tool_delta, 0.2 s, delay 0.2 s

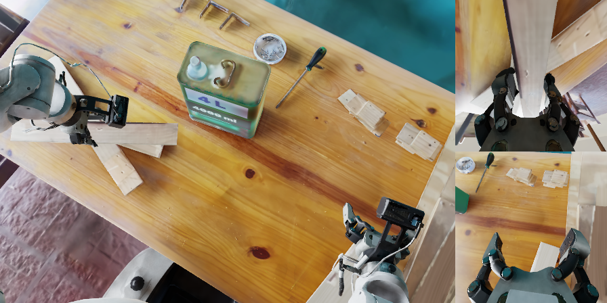R 309 745 62, 28 59 76, 93 3 -36, 120. L -329 824 272, 11 99 0, -3 0 -100, 54. Camera 878, 0 97 26, 100 0 0

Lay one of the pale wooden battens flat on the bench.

L556536506499501507481
